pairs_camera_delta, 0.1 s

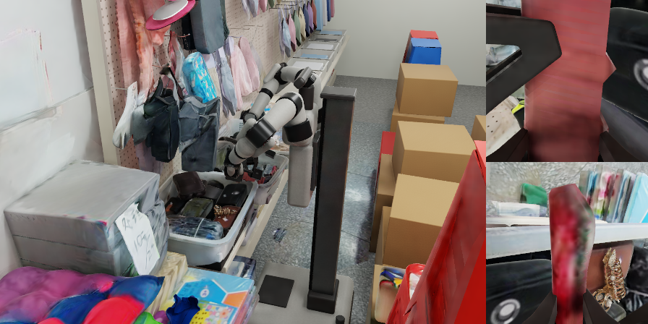R 33 53 1991, 1 97 -26, -6 -26 -96, 13. L -25 50 1985, 5 24 97, -26 94 -23, 36. Camera 1750, 0 -90 -43

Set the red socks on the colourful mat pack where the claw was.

R: position x=-1 y=-1 z=+0 rotation rx=+0.1 ry=+0.0 rz=+0.3 grip=-4 | L: position x=+0 y=+2 z=-1 rotation rx=-0.3 ry=+0.1 rz=-0.2 grip=-5
